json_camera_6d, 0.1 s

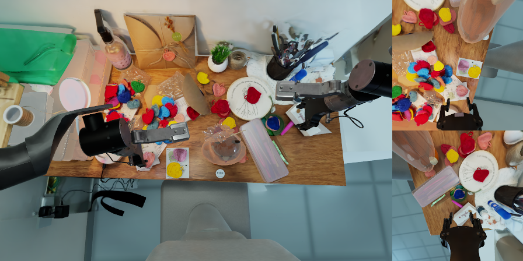R 311 -44 666, -13 20 97, 15 -96 22, 54. L -164 64 682, 5 21 98, 23 95 -21, 54. Camera 756, -1 -22 -98
{"right": {"position": [0.311, -0.044, 0.666], "rotation": [-0.979, -0.178, -0.096, 0.153, -0.963, 0.220], "gripper": 0.054}, "left": {"position": [-0.164, 0.064, 0.682], "rotation": [0.973, -0.232, -0.001, 0.227, 0.951, -0.212], "gripper": 0.054}}

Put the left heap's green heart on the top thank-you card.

{"right": {"position": [0.311, -0.044, 0.666], "rotation": [-0.980, -0.178, -0.095, 0.154, -0.963, 0.220], "gripper": 0.053}, "left": {"position": [-0.168, 0.037, 0.681], "rotation": [0.997, -0.075, 0.026, 0.079, 0.974, -0.211], "gripper": 0.053}}
